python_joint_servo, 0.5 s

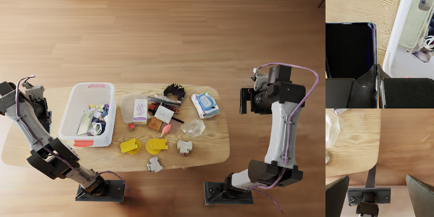R joints -12 86 110 -87 -5 -11, 278 -360 302, 45 -1 -89, -1 -100 0, 87. L joints 46 94 102 -75 13 27, 251 534 240, 42 11 -90, 27 -96 1, 2. Camera -129 11 961, 53 1 -85, 2 -100 0
right.servo_j([-0.213, 1.507, 1.914, -1.515, -0.092, -0.186])
right.gripper.move(0.087)
left.servo_j([0.800, 1.637, 1.775, -1.315, 0.231, 0.472])
left.gripper.move(0.002)

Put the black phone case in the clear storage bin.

left.servo_j([0.560, 1.572, 1.826, -1.371, 0.117, 0.313])
left.gripper.move(0.000)
